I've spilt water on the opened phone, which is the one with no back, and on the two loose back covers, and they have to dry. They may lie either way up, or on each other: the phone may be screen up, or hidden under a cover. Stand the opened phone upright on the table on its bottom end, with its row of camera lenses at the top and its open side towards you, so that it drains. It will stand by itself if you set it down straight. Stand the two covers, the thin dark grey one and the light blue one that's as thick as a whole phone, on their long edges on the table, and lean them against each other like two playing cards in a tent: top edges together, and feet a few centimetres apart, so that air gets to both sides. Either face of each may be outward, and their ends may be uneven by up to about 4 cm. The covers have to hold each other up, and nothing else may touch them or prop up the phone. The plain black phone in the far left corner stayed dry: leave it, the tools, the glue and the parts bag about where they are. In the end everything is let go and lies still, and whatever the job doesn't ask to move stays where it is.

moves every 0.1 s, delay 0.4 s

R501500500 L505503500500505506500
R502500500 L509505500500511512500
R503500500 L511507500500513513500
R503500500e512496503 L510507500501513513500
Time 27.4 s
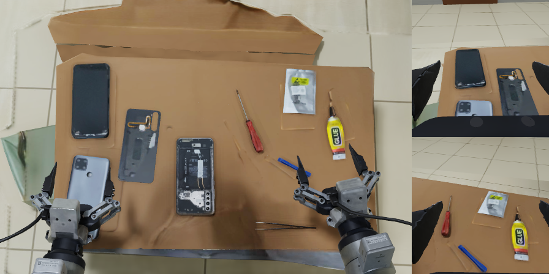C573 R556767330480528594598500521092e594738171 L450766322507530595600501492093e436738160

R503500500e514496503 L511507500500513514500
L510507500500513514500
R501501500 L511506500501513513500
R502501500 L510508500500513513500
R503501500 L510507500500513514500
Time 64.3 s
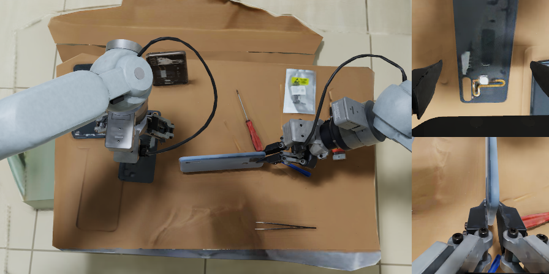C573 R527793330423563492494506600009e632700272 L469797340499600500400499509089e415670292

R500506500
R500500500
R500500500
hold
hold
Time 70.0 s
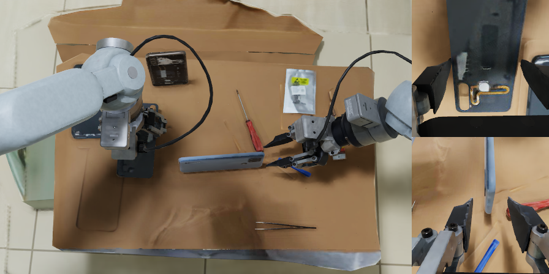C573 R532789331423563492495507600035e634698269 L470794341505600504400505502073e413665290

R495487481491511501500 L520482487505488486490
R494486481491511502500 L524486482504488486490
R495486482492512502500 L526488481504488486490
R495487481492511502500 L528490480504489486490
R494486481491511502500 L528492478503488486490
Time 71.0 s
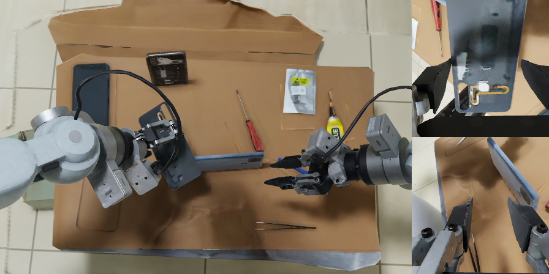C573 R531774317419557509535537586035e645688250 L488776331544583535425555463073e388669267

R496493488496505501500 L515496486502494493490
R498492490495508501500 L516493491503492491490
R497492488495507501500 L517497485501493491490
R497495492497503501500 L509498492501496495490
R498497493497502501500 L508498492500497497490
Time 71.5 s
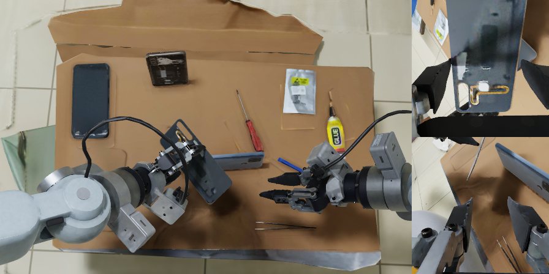C573 R529768311419557516548548574035e648684243 L498772325552570550445571456073e383677261

R500497494497504500500 L508497495501496496490
R499497494497504500500 L510498492501497495490
R498497493497502500500 L508499493501497496490
R499497494498502500500 L507498494501497497490
R499497496498503500500 L508498494500497497490
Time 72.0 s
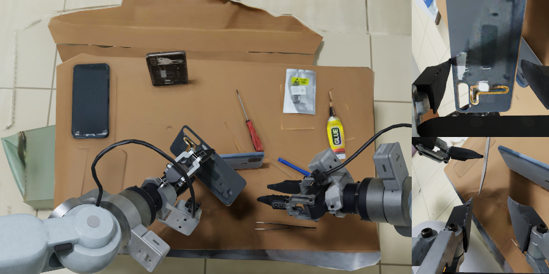C573 R528765308420557520554553566035e649682239 L504770321554563556457578454073e383682260

R499497496498503500500 L508498495500497496490e500515496
R499498496 L507499496500498497490e500514495
R500499497 L502501497
hold
hold
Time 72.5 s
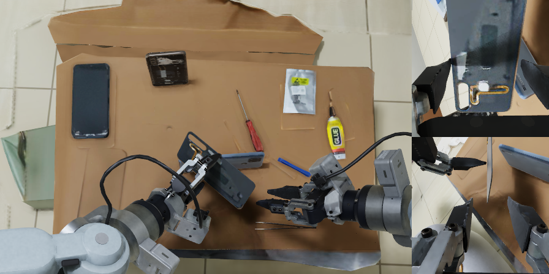C573 R527763305421557521557556560035e650680237 L508769318555558560465581453073e384687260

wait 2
R493506502
R488510503
R487510502
R493506501
R494505502
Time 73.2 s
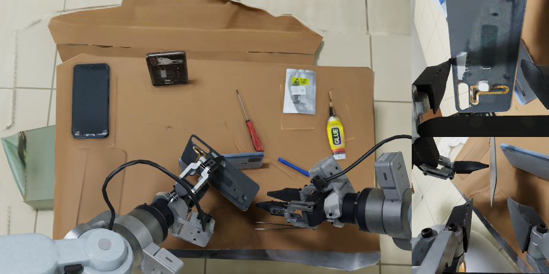C573 R527764305421557522557556560035e650680237 L508769318554558561466581453073e384689259

R494506502
R494506501
R495505501
R494505502
R494505502
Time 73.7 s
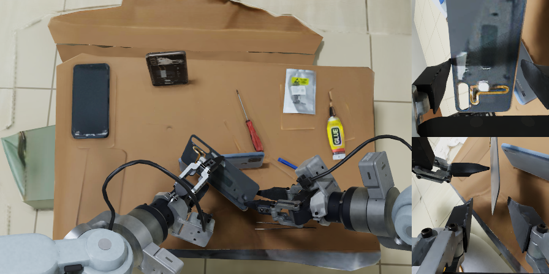C573 R522766306421557521557556560035e649684241 L508769318554558561466581453073e384689259

R495505501
R498503501499500500464
R500502500499500500464
R500501501500500500476
R499500500500500501494
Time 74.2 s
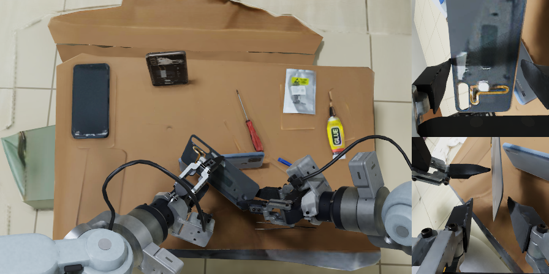C573 R519769306421557521557556560035e648686244 L508769318554558561466581453073e384689259

R498499499
R498499499
R498499499
hold
hold
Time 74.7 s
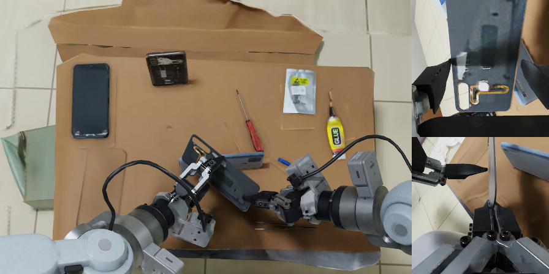C573 R519770307421557522557556559002e647687245 L508769318555558561467582453073e384689259

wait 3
L500500501500500500518
L500500501500500500518
L500500500500500500514
R504503503 L501499499500501500505
R504503503 L501499499
R503502502
R502501501
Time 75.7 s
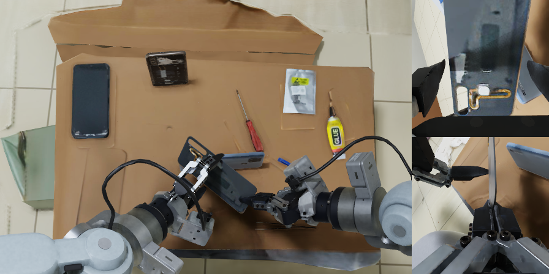C573 R518769306420556521556557560002e647687245 L508769318554558561466581453089e384689259

L492491491500500500460
L483483482499500499460
L489487485499500499460
L490494492492498497474
L485498494485497494486
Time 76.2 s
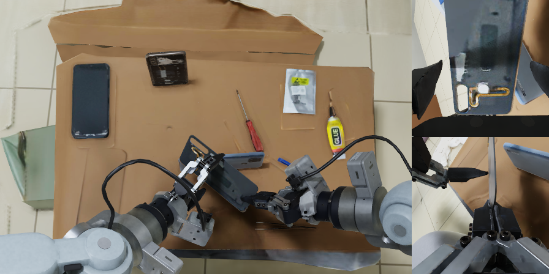C573 R519769307420557521556557560002e647687245 L507768317554558561466581453085e383689258

R504505504503492499499 L481496500484496494494
R508510508507485499499 L481498502484495494500
R511512515508485499499 L482500505485495494500e493498480
R511513514507485498499 L482503506484496494500e495500485
R511513514508484498499 L482507511484496494500
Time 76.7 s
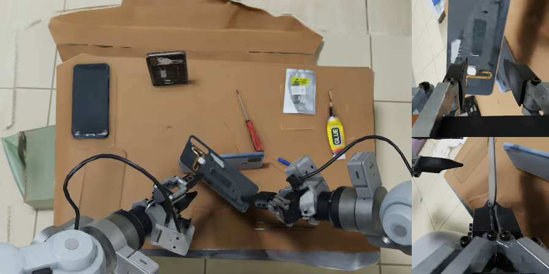C573 R519770306420557519555556562002e647687246 L500765311557564552473574439037e377683246

R510513514508484499499 L481510516484495494500
R510513514507484499499 L481512521484495494500
R510513514507484499499 L482514523484495494500
R510512515508484499499 L481515524484495494500
R510512514508484499499 L481516523484495494500
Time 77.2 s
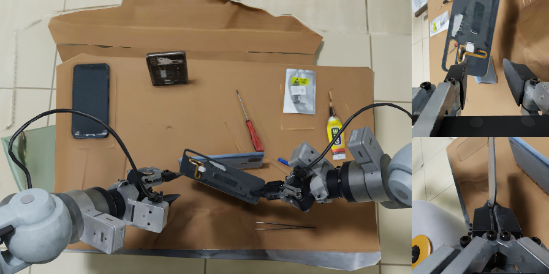C573 R524776311418557500531544584002e643691255 L491767312562571533487551415037e375682240

R510514514508484499499e486513520 L482517522483495495500
R510518514507485499499e484514520 L482517522483495495500
R505520512504491500499 L490520521484495494500e512518523
R503520508502496500499 L497523517485496495500e514521523
R502514503 L501516510491497497500
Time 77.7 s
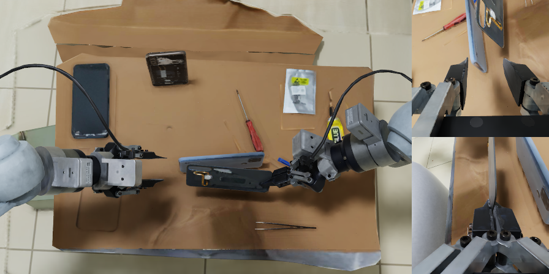C573 R529783316422560483503531595002e638696265 L483774321569571515499522402037e377684247

R500510501 L504511508496498498500
R499508501 L508509503496499498500
R499508499 L510509500496499499500
R500507499 L507507500
R499505500 L507506500498500499500
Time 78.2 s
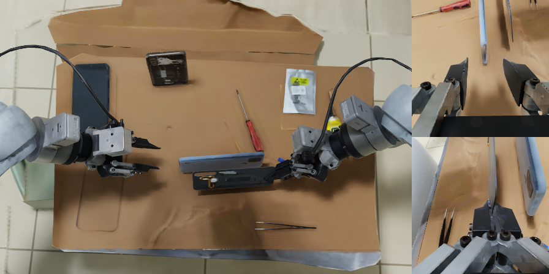C573 R531790320423561479494527596002e633700270 L482781327574567505505502400037e382690256

R499505500 L506506500
R499505500 L506506501498499499500
R499505500 L506506500497499499500
R499504500 L505505500
R499502499 L502503500
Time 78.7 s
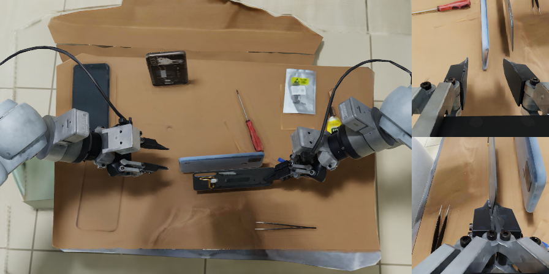C573 R531793320423561479494527596002e632701271 L486784328575566502506497400037e385692260

L501502500
hold
hold
hold
hold
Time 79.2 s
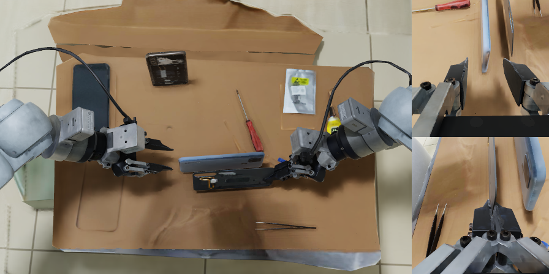C573 R531795320423561478494527596002e631702272 L488786328576565501507494400037e386694262

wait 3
L502502500
L505504500
L505503500
L504504500
L504505500
L504504499
L504504500
L504505500
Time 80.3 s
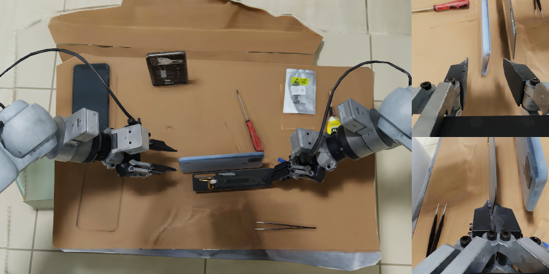C573 R531795320423561478494527596002e631702272 L489787328576565501507494400037e387695263

L503505500
R500502500 L503505500
R500503500 L505505500
R501503501 L504504500
R501503501 L504504500
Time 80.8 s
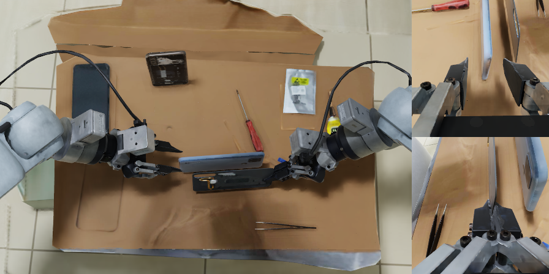C573 R531795320423561478494527596002e631702272 L492789328576565501507493400037e388696264

R501504501 L504505500
R501503501 L504504499
R501503501 L501503500
R501504501
R501505501
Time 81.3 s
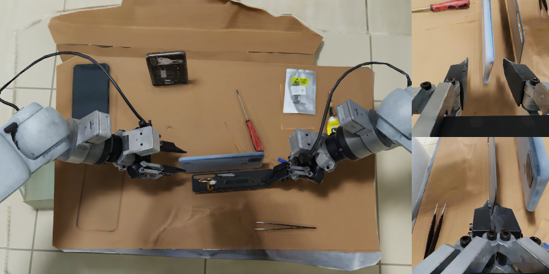C573 R531796320423560478494527596002e631703272 L494791328576565501507494400037e389697265

R501505501
R501505501
R501505501
R500500500
R500500500500500500499
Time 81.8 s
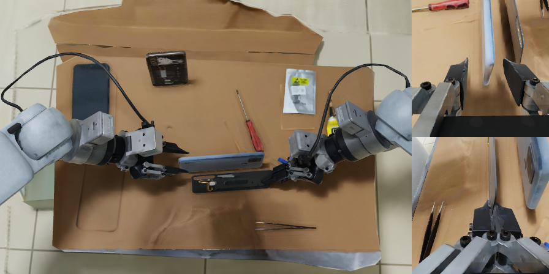C573 R531798320423560478494527596002e630704272 L495792328576565501507494400037e390698266

hold
hold
hold
hold
L500500500500500500464
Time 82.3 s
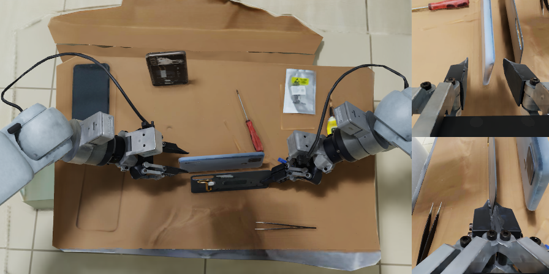C573 R530798320423560478493526596002e630704273 L495792328576565501507494400037e390698266

L500500500500500500464
L500500500500500500475
L500500500500500500492
L500500500500500500492
L500500500500500500492
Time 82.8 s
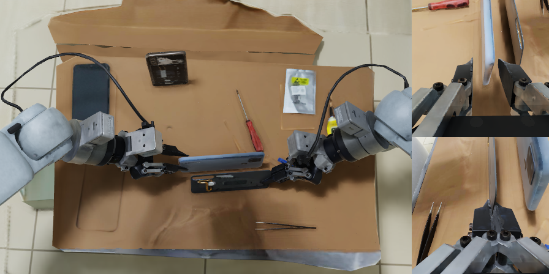C573 R530798320423560478493526596002e630704273 L495792328576565501507494400009e390698265

L500500498504500500492
L500500497508500500492
L500500493508500500492
L501500492508500500492
L501500492509501500492
L501500492508501500492
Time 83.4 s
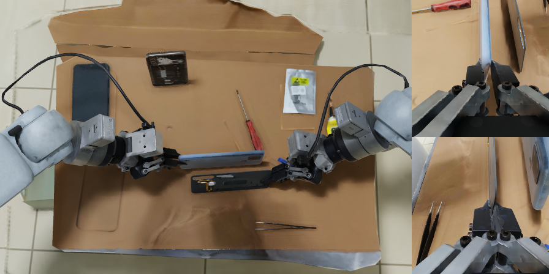C573 R530798320423560478493526596002e630704273 L495792328576565505507500400009e389698264

L501500492508500500492
L501500492509500500492
L501500492508501500492
L501500492508501500492
L501500495505500500492
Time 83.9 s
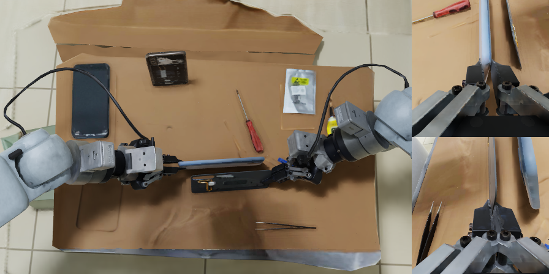C573 R530798320423560478493526596002e630704273 L495792326575564515507515401009e385697259

L501499496
L500499498
hold
hold
hold
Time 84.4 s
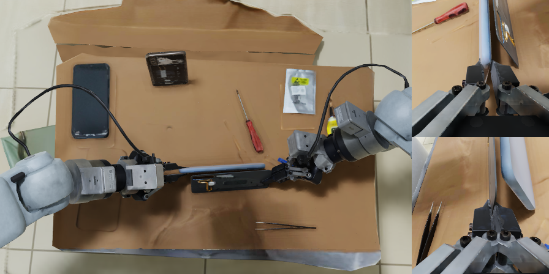C573 R530798320423560478493526596002e630704273 L495793324575562523506528404009e383697255

R500500500500500500515 L500500500500500500514
R500500500500500500515 L500500500500500500513
R500500500500500500511 L500500500500500500510
hold
hold
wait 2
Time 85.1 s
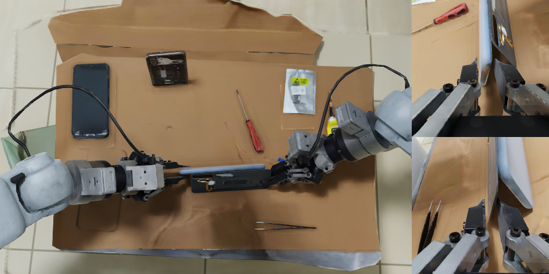C573 R530798320423560478494526596015e630704272 L495793324575562523506527404020e383697254

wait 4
R509492503 L491493497500500500506
R518485505 L482485495500500500506
R524480509500501500540 L477479495500500500540
R524478509501500500540 L479476494500500500540
R528470511501500500540 L475467494501500500540
R531461512501501500540 L472458492501500499539
R519475510501501500537 L484472497501500499527
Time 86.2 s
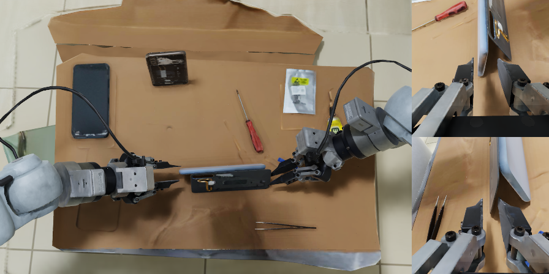C573 R535795321423560477493527596020e632702271 L490790322575563522506527404030e380694250

R505492504500500500524 L498490500501500500516
R499500499499500500511 L503498499500501500505
L501498500
L501499501
L501499502
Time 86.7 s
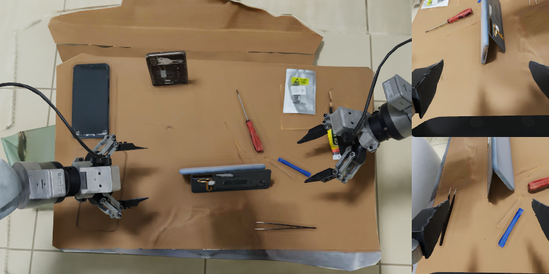C573 R546781325423560478493526596089e636695268 L479776318574563523507527404091e374686239

hold
hold
hold
hold
hold
hold
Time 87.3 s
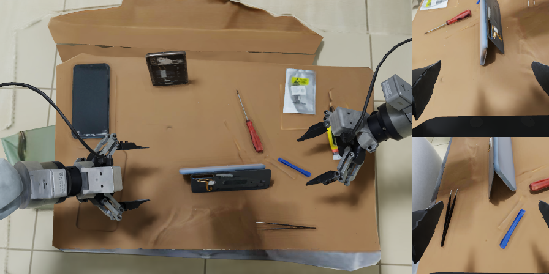C573 R546781325423560478493527596091e636695268 L479776319575563523506527404092e375686239

hold
hold
hold
hold
hold
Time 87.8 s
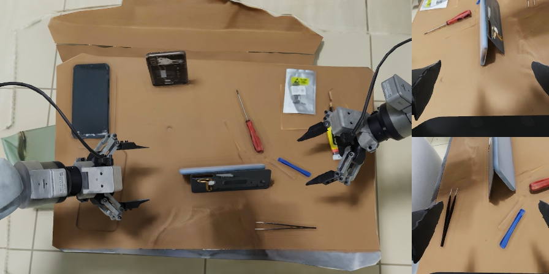C573 R546781325423560478493527596091e636695268 L479776319575563523506527404092e375686239

hold
hold
hold
hold
hold
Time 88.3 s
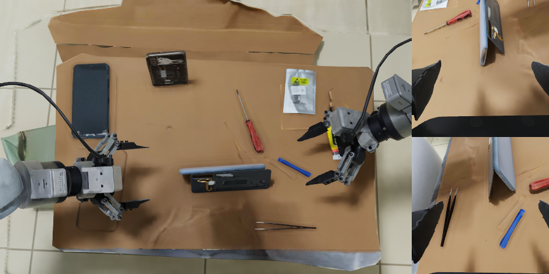C573 R546781325423560478493527596091e636695268 L479776319575563523506527404092e375686239

done
